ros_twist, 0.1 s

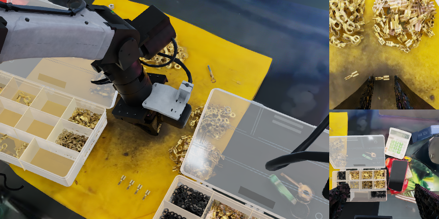R 281 -276 306, 47 1 -88, 1 -100 0, 94. L 366 74 18, 4 -35 -94, -99 -10 0, 32. Camera 18 -161 739, 45 28 -85, 52 -86 -1

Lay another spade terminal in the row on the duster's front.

right_twist: {linear: {x: 0.000, y: 0.000, z: 0.000}, angular: {x: 0.00, y: 0.00, z: 0.00}}
right_gripper: {position: 0.094}
left_twist: {linear: {x: -0.002, y: 0.002, z: 0.003}, angular: {x: 0.00, y: 0.00, z: 0.00}}
left_gripper: {position: 0.032}
